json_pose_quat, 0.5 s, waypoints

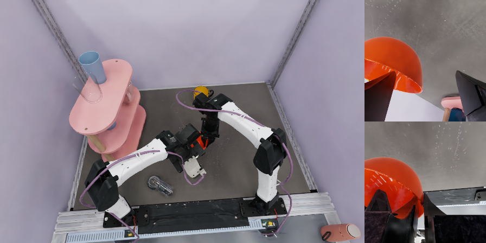R 262 -74 159, -2 8 -100, -25 -97 -7, 6. L 243 21 143, 16 -31 -94, -45 82 -35, 88. Camera -138 42 972, 55 -2 -84, -7 -100 -2
{"right": {"position": [0.262, -0.074, 0.159], "rotation": [0.038, -0.991, 0.124, 0.014], "gripper": 0.006}, "left": {"position": [0.243, 0.021, 0.143], "rotation": [0.042, -0.244, 0.953, -0.173], "gripper": 0.088}}

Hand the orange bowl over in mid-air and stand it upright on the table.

{"right": {"position": [0.264, -0.074, 0.158], "rotation": [0.043, -0.994, 0.102, 0.012], "gripper": 0.000}, "left": {"position": [0.252, 0.077, 0.208], "rotation": [0.117, -0.268, 0.949, -0.116], "gripper": 0.089}}
